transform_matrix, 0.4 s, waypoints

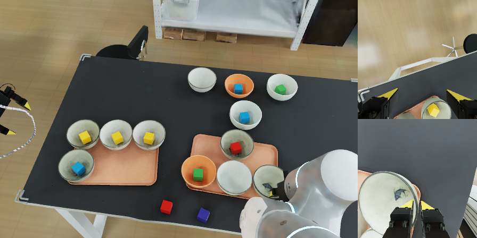R 451 -258 60, 27 5 -96, -95 -17 -27, 8. L 562 553 174, 25 -7 -97, 93 -25 26, 84. Camera 89 -15 940, 57 7 -82, 13 -99 0
right matrix: 0.172 -0.949 0.265 0.451 -0.985 -0.165 0.048 -0.258 -0.001 -0.269 -0.963 0.060; gripper: 0.008
left matrix: 0.262 0.932 0.249 0.562 0.965 -0.253 -0.068 0.553 -0.001 0.258 -0.966 0.174; gripper: 0.084

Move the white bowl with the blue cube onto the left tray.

right matrix: 0.172 -0.949 0.265 0.451 -0.985 -0.166 0.046 -0.258 0.001 -0.269 -0.963 0.057; gripper: 0.025
left matrix: 0.263 0.932 0.249 0.562 0.965 -0.254 -0.069 0.553 -0.002 0.258 -0.966 0.173
